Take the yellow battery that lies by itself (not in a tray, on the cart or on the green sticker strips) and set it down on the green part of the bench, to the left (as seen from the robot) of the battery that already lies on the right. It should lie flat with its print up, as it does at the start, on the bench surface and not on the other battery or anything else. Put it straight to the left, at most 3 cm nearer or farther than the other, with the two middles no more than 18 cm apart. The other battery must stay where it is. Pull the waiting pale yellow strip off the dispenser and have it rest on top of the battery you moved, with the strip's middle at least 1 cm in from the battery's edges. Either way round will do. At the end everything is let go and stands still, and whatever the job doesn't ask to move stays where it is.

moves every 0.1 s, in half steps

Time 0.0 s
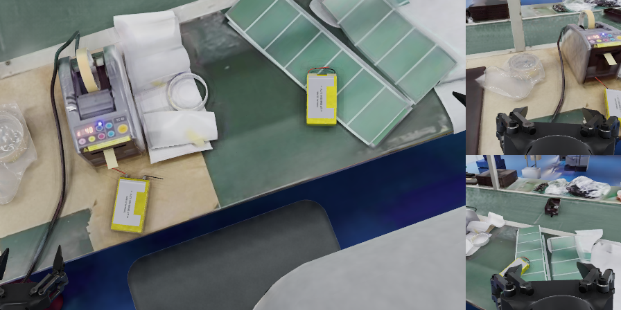C576 R595721337442554560572499570090e607702209 L415756273491557582599503510089e451679137

L514500503496502501500
L529502508494506500500
L552500516489510500500
L565502520483512500500
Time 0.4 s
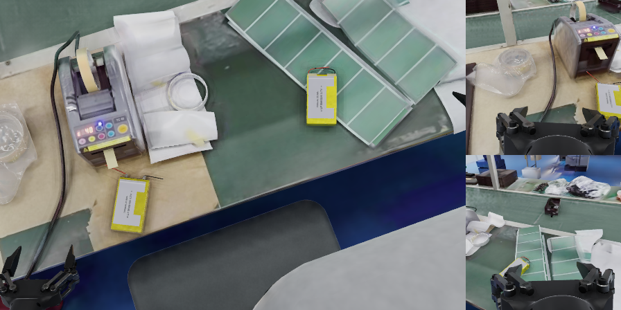C576 R595721337442554560572499570090e607702209 L421758274494563577600503505089e449680138

L583504529484516499500
L593508532483516500500
L594520528485514499500
L591522530490512499500
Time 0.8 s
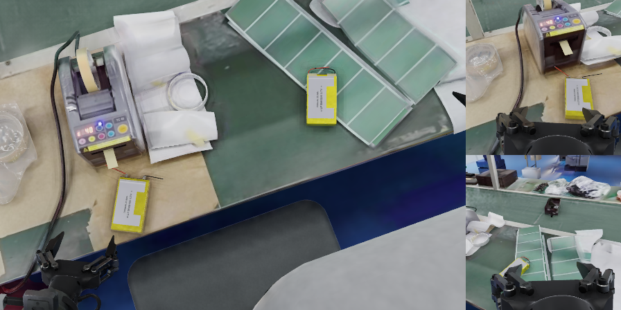C576 R595721337442554560572499570090e607702209 L439761280501572569600503495089e445685143

L571528521492508499500
L560522521494506500500e482524528
L540518512494504500500e478514522
L529512508
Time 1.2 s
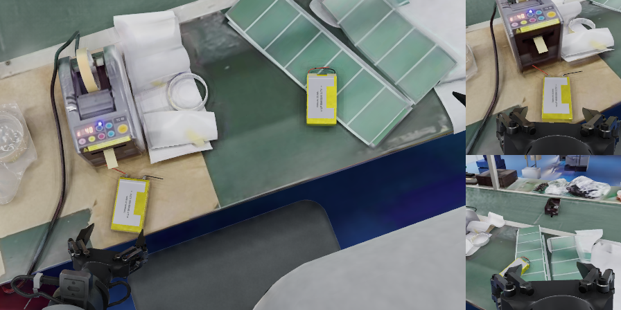C576 R595721337442554560572499570090e607702209 L449765283503575566600503491089e442689148

L511506504
L504504501
hold
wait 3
L501512509
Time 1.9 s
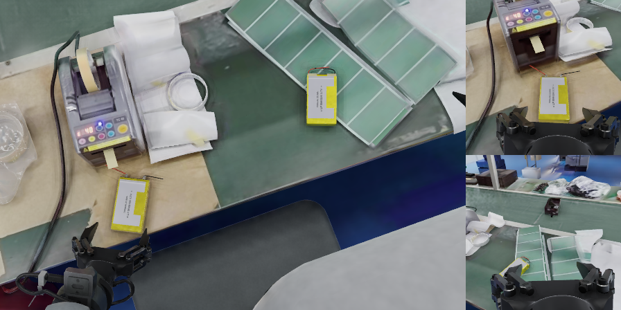C576 R595721337442554560572499570090e607702209 L451766283504575566600503491089e442690149

L502522518
L504536531500502500490
L505546540500502500490e487534542
L505546540500500500486
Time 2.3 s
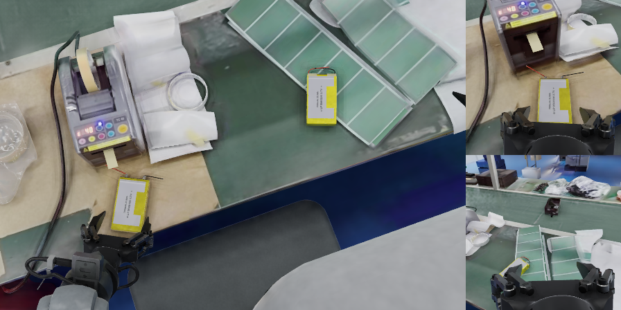C576 R595721337442554560572499570090e607702209 L451772289504575566599503490081e442696155

L505542534500500500491
L504532525500500500491
L502524520500500500495
L500512511500500500471e489504513
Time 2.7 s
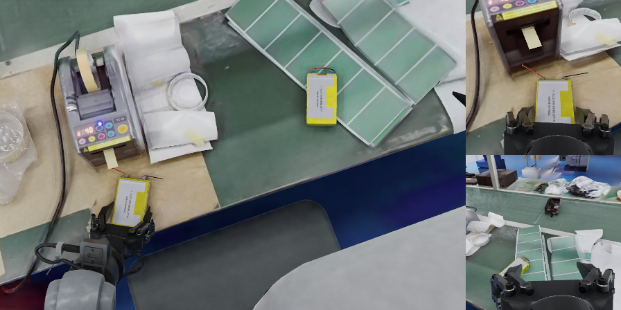C576 R595721337442554560572499570090e607702209 L452780295504575566600503491066e442700161

L501504504500500500473e487498506
L500500500500500500482
L502500501501500498486
L502500501501500498486
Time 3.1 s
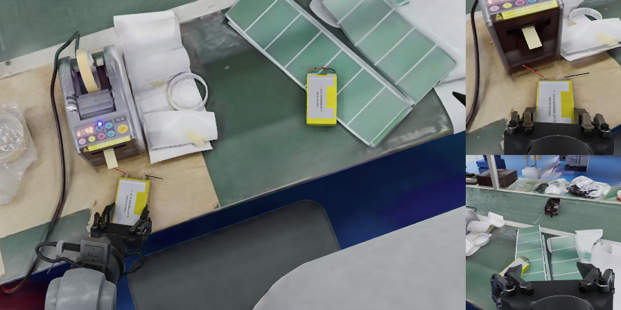C576 R595721337442554560572499570090e607702209 L452780295504575566600503491058e441700162

L502500501500500500486
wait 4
L508488490
L515476482
L532454475
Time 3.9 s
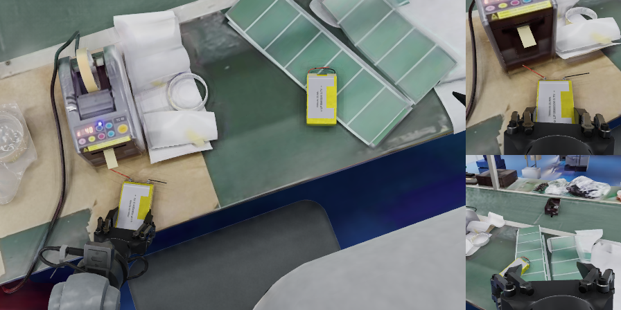C576 R595721337442554560572499570090e607702209 L454779293504576565600503491058e441699160

L541440472
L567438496e451480502
L584442521503504499490e375482560
L596448542504508499490
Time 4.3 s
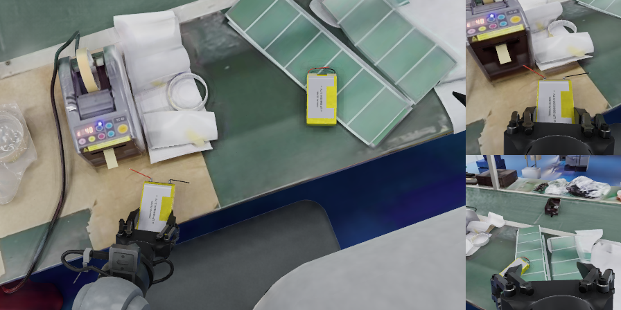C576 R595721337442554560572499570090e607702209 L466768291504576564600502492058e431695162

L594456552504508501490
L597470561503506499490e442532641
L591478568502506501490e472536641
L587492573
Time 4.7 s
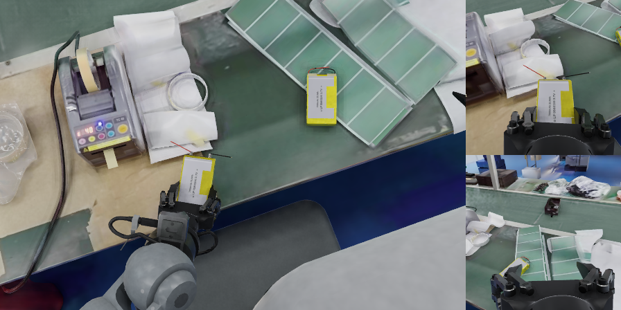C576 R595721337442554560572499570090e607702209 L486763304506576565599503488058e420702190

L584500574502504501490
L576514575e537534606
L570520579502504501490
L564526577
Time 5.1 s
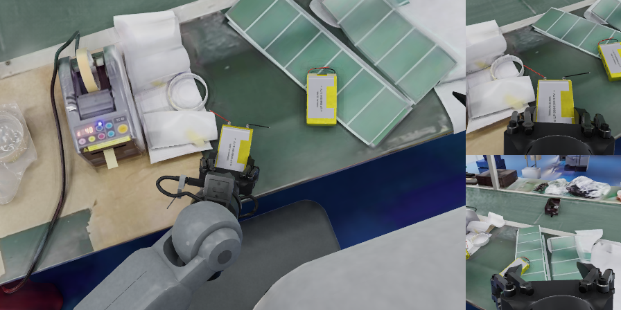C576 R595721337442554560572499570090e607702209 L503766319508576565599502486058e428709211

L561528574
L549524559e529504580
L538518549502502501490e512492576
L519510536
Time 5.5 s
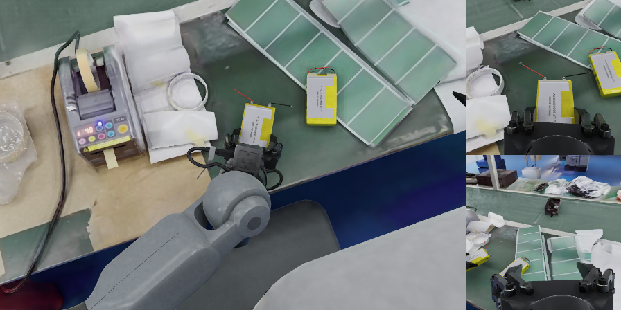C576 R595721337442554560572499570090e607702209 L512770329508575565599503485058e435711225

L514504522
L507500511e495492526
L502496507e490490522
L498494506
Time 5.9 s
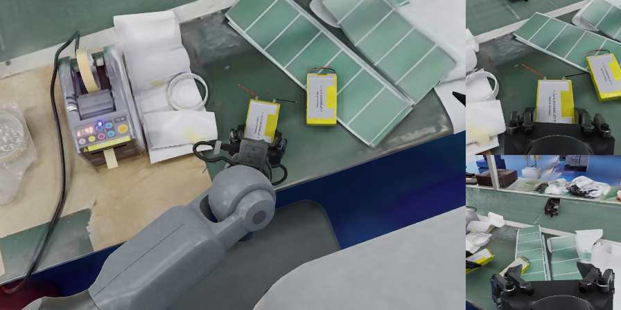C576 R595721337442554560572499570090e607702209 L514771331508575565599503484058e435710229

L499496504
L501496504
L501496504
L501496503
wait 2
L503510499
L506524496
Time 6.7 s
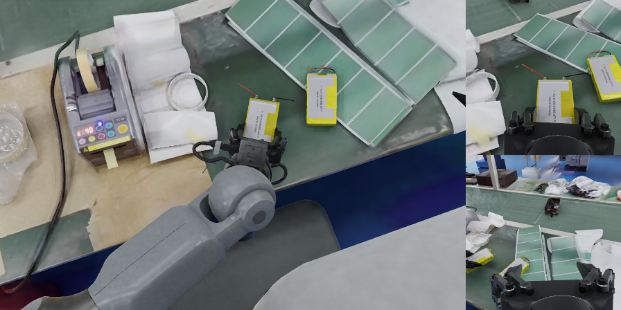C576 R595721337442554560572499570090e607702209 L514771332508575566599502485058e434710230

L507538492e492490523
L510544489e489488530
L499534496
L495526496
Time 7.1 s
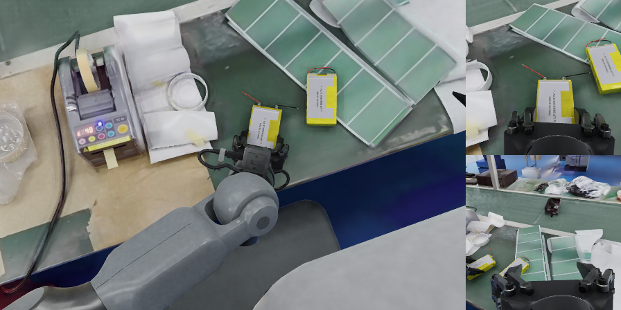C576 R595721337442554560572499570090e607702209 L515778330508575566599502485058e433708233

L498512499499500502516
L500506500499500502516e495494515
L500504500500500500513e494492513
L496506499
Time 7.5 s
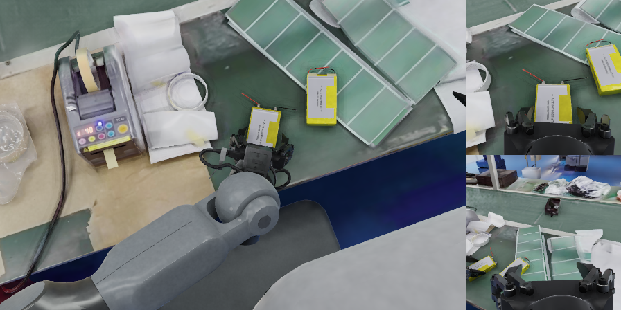C576 R595721337442554560572499570090e607702209 L516778331508575566599502485072e433708235

L496508494
L496506494
L498506495
L499504496
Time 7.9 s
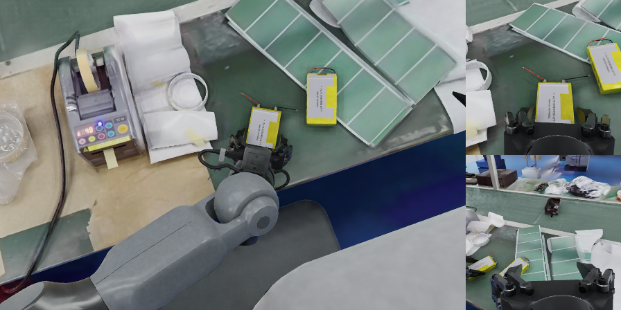C576 R595721337442554560572499570090e607702209 L516779331508575566599503485072e433708235

L499504497
L501502498
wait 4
L498484495
L498468489
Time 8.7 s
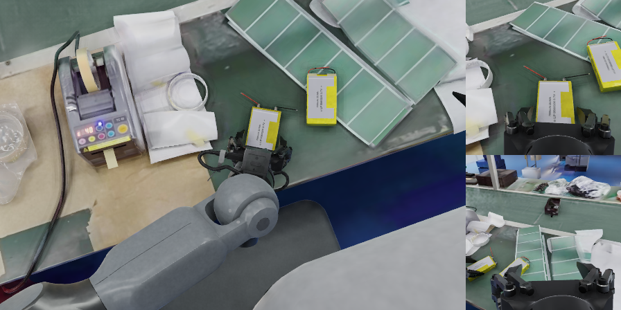C576 R595721337442554560572499570090e607702209 L515778329507575566599503485072e431707234

L488446479501498492500
L481436470502496482500e436472478
L463448466505494468494e413462453
L454460467507492460494
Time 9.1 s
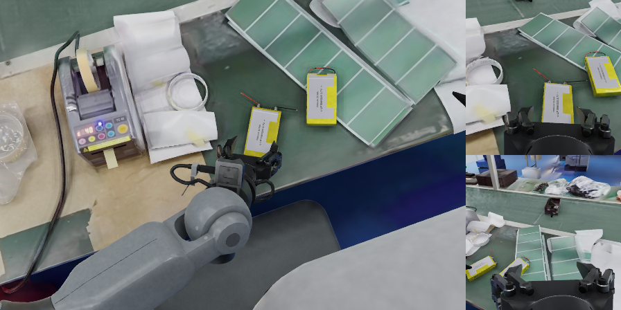C576 R595721337442554560572499570090e607702209 L511768324516573567599490487071e421703228

L443472463506488458490
L449472463507488456493
L445474464508488458491
L445478464506490458494
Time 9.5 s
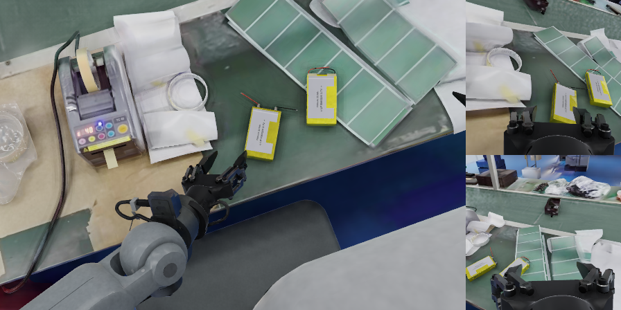C576 R595721337442554560572499570090e607702209 L499763316534559573590456494059e405692208

L445478464506490458492
L440478466506488460494e472456422
L437484463506488460491e481460428
L433486466506488458494
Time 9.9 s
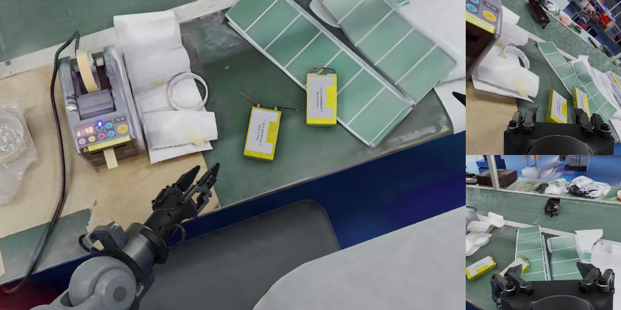C576 R595721337442554560572499570090e607702209 L488757308545542578571429497050e399683193

L428490469506488460491
L424492469506486460494
L415498470506488460491
L408502472505488461493
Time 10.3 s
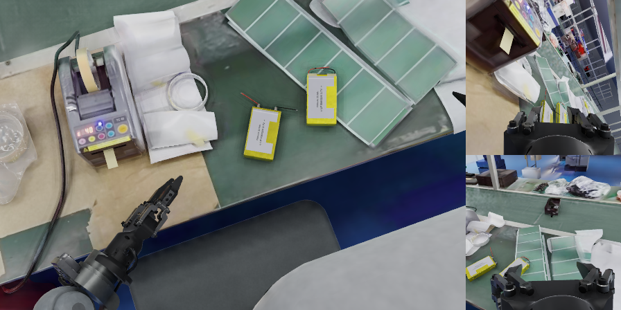C576 R595721337442554560572499570090e607702209 L473754302549523584544410498040e397679186

L394512482503488467491
L395518487502490469494e516514484
L405522494502492475494e518522489
L420520498502492482500
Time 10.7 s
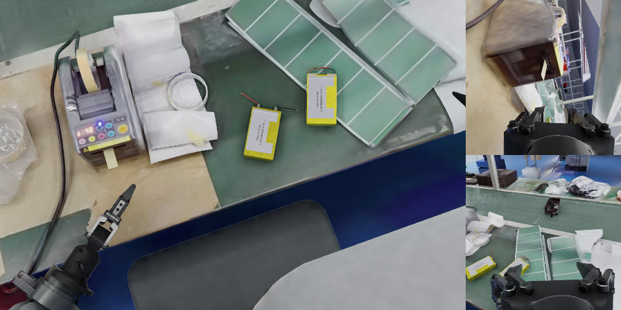C576 R595721337442554560572499570090e607702209 L457756299549511587525403498033e399680184

L445514500501496490500
L466510501500498494500
L483500505
L492498504
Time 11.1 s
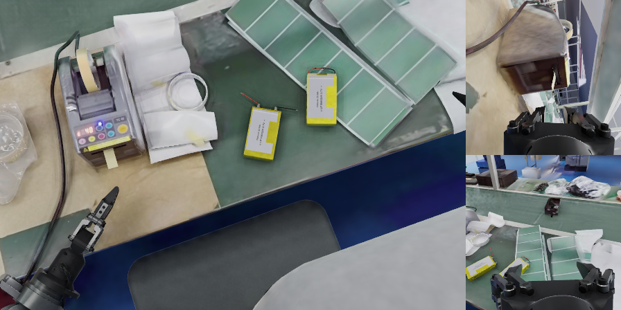C576 R595721337442554560572499570090e607702209 L449758298548508588520402498031e400682184

L496496505
L498496506
L498496506
L499496504
hold
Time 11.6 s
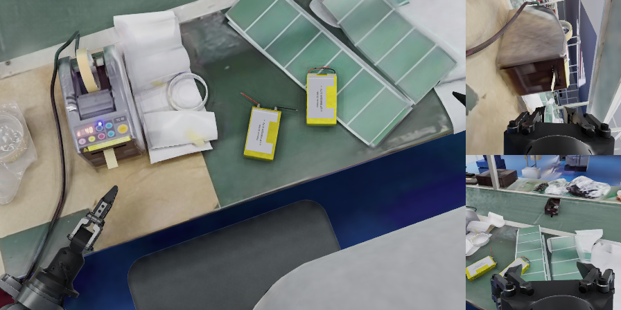C576 R595721337442554560572499570090e607702209 L449758299547508588520402498031e401683185

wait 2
L499502516506498496495
L500504532511498493495
L494506542510498495490
L489504545508498496493
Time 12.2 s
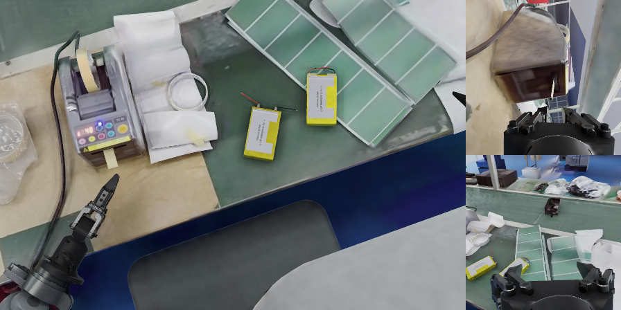C576 R595721337442554560572499570090e607702209 L449758304547501588515401493025e404688188

L487500538504498499491
L491498526502500501494
L494500513499500502480
L499502504499500502483
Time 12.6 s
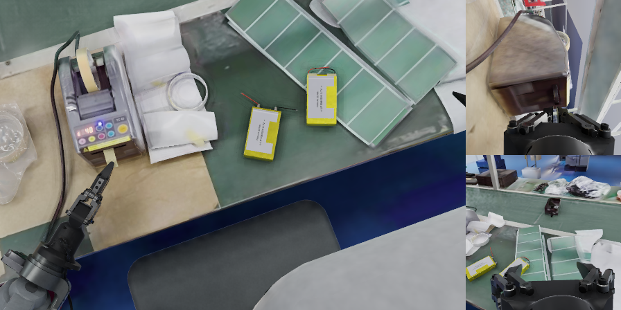C576 R595721337442554560572499570090e607702209 L447757311546499589515402491005e405690192

L501502498500500500492
hold
hold
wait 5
L505504485
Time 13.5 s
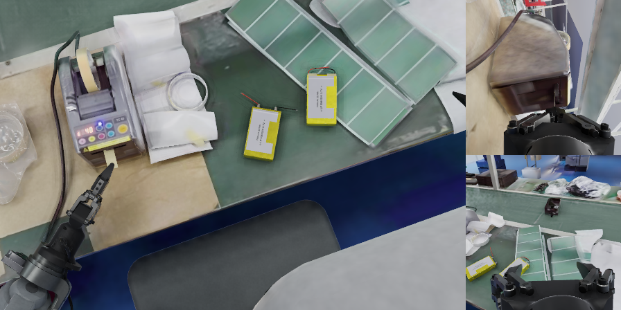C576 R595721337442554560572499570090e607702209 L447757310546498589515402490001e405690191

L511508470
L529510466494500500499
L547510468485498499499
L577494491477496498499
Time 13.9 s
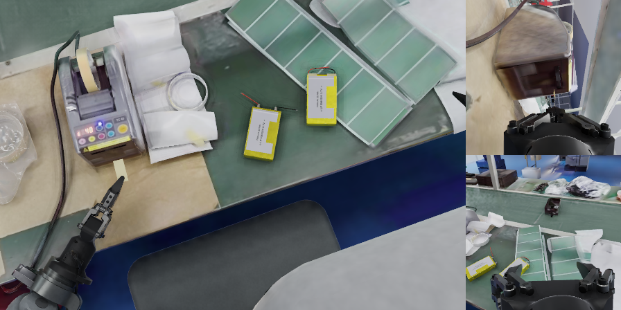C576 R595721337442554560572499570090e607702209 L453760304544505590516401498001e405688187

L599484509470496496499
L611474522470498494499
L613482522470498494499e516512484
L607494529470496494499e530530493
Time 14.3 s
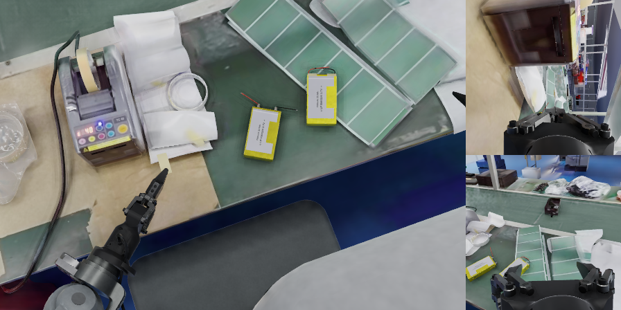C576 R595721337442554560572499570090e607702209 L474759308542525587513403521001e405688184

L604500536470494494499
L597508542470494496499
L599510545472496495499
L595516548474496495499
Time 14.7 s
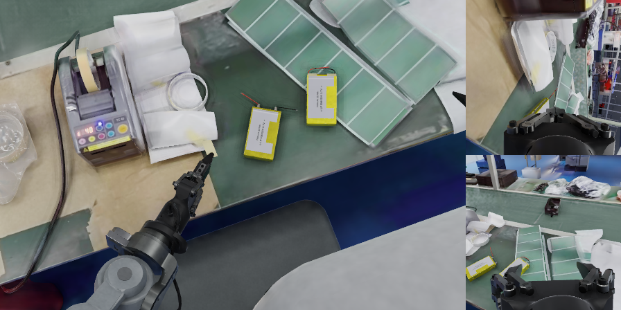C576 R595721337442554560572499570090e607702209 L494762317539543582509410543001e414698189

L591522549472496496499e572564544
L586524545473496497499e575560545
L578522544475496498499
L560522536479496499499
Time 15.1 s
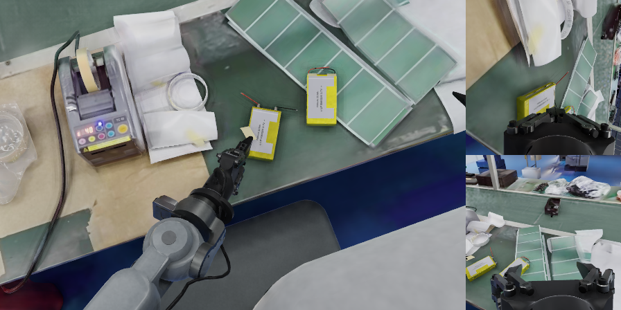C576 R595721337442554560572499570090e607702209 L511767325538556573506419559001e427709199

L548516527484498499499
L527516514489500500499
L516510510494500500499e522510510
L506510502e515506501
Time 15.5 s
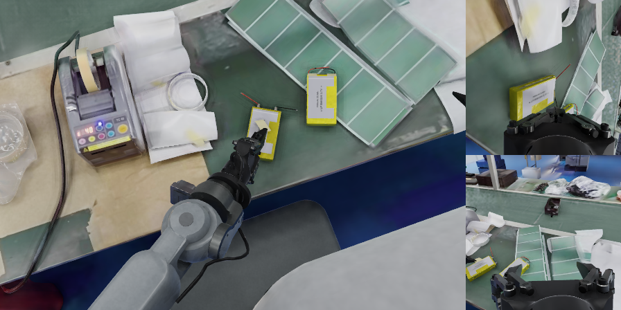C576 R595721337442554560572499570090e607702209 L516768329538561570505423564001e433712204

L503506499
L499506496
L499506496
L499506496
L499504497
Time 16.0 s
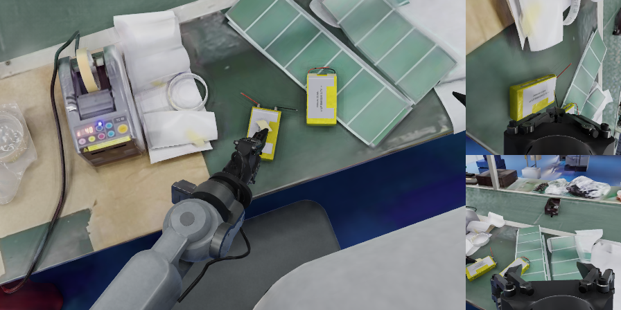C576 R595721337442554560572499570090e607702209 L517769329538561570505423564001e434712204

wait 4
L502508501
L502516501
L503518503
L504518501
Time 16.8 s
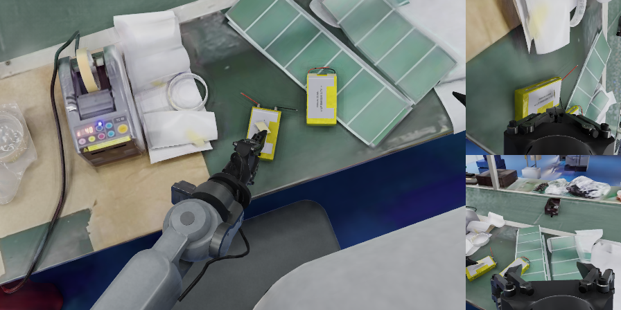C576 R595721337442554560572499570090e607702209 L516772329537561569505424565001e434712204

L504510501500500500514
L504502501500500500511
L504496501502500501508
hold
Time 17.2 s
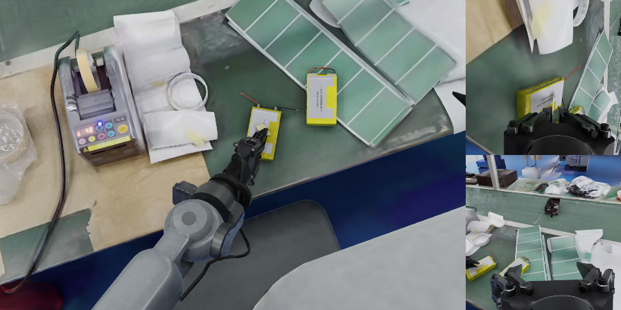C576 R595721337442554560572499570090e607702209 L517773329537561570506424564011e435712204

hold
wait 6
L496494492500500500505
L491486482500500500505
L487480476498500499517
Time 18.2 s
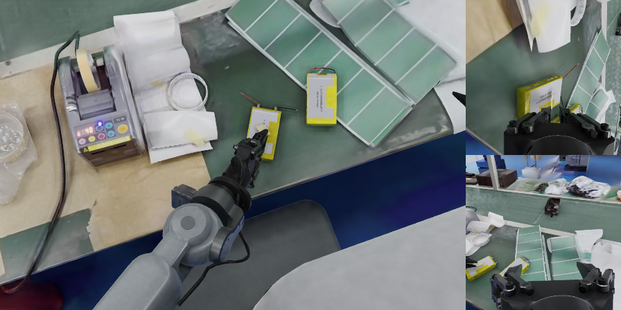C576 R595721337442554560572499570090e607702209 L516771327537561570505423564017e433712202

L486474478498500499514
L486464478501500498528
L486460474501500498521
L483458471500500500532
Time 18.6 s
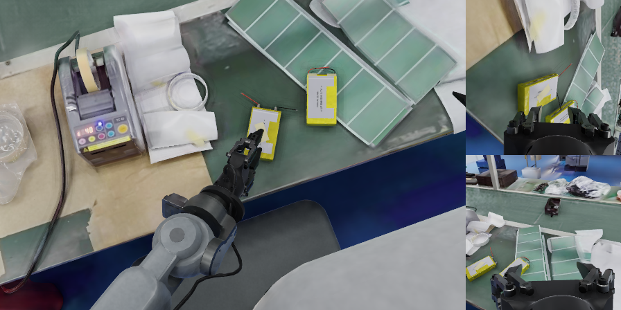C576 R595721337442554560572499570090e607702209 L513764322538561570505424564048e429709198

L485456471500500500522
L486460474500500500528e487488470
L489464477500500500518e491490471
L491474484500500500517
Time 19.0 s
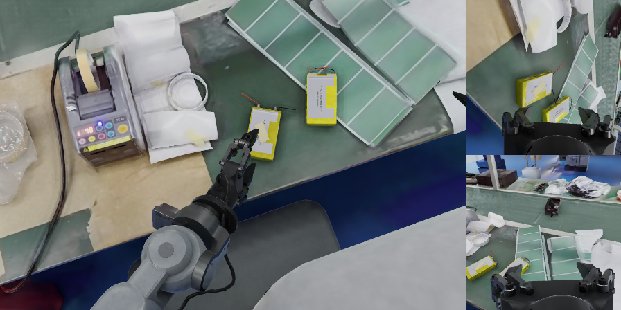C576 R595721337442554560572499570090e607702209 L511757317538561570505424564078e426707193

L491482488500500500509
L494490494500500500507
L496496494
L497500497
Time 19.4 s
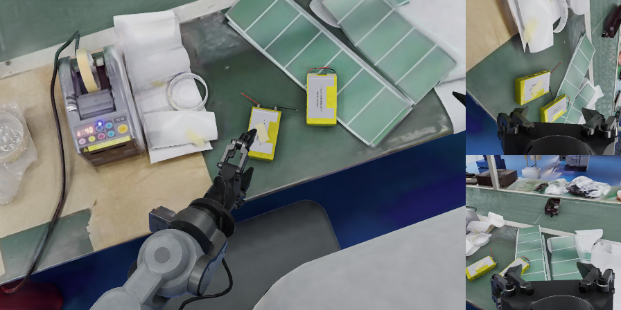C576 R595721337442554560572499570090e607702209 L510754315538561570505423564088e424706191

hold
hold
hold
hold
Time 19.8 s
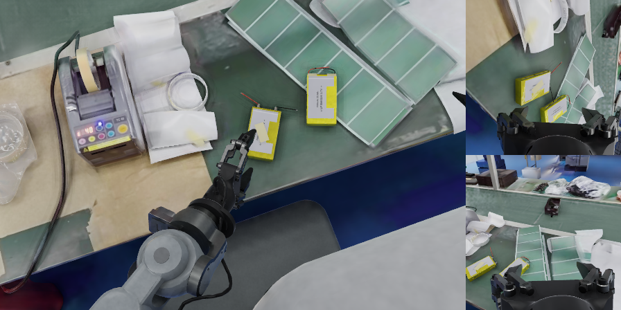C576 R595721337442554560572499570090e607702209 L510754315538561570505423564088e424706191

hold
hold
hold
hold
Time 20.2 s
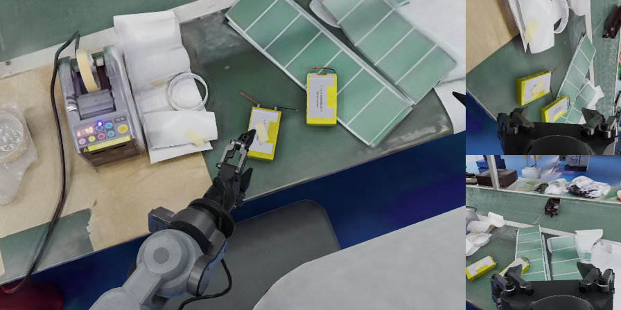C576 R595721337442554560572499570090e607702209 L510755315538561570505423564088e424706191

hold
hold
hold
hold
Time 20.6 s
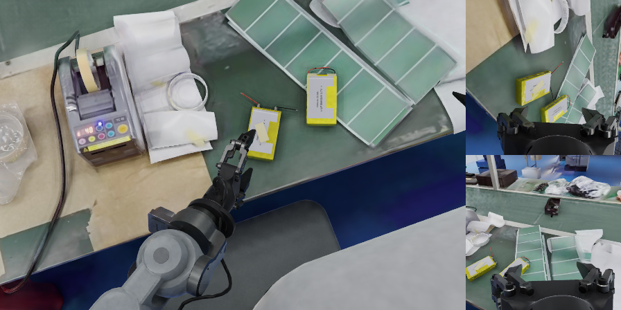C576 R595721337442554560572499570090e607702209 L510755315538561570505423564088e424706191

done
